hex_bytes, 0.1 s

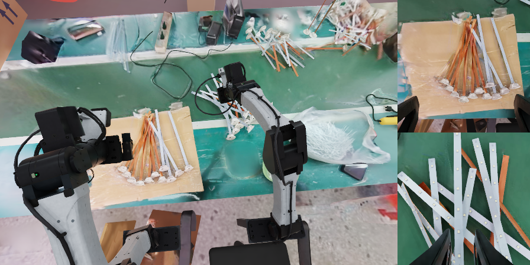R 111 764 498, -14 85 51, 95 -3 31, 26. L -244 522 177, -3 88 47, 100 -1 10, 98. Camera 829, -1 93 38, 100 1 0

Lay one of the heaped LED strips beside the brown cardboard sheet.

7C280082E800800800BB3800800800800800800000
